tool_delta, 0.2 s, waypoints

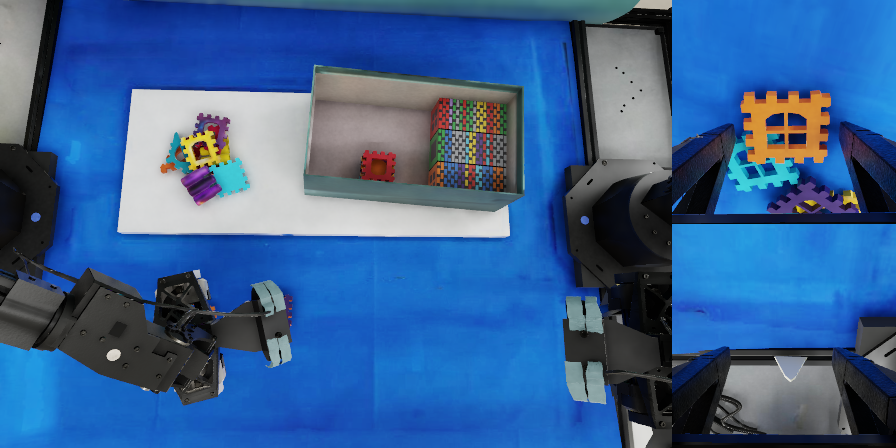R 354 530 -35, 2 100 0, 2 0 100, 58. L -151 638 -18, -7 99 12, 22 13 -97, 58. Camera 655, 6 98 20, 100 -6 0

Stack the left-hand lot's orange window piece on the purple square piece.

R500500500500500500499 L500500500500500500501
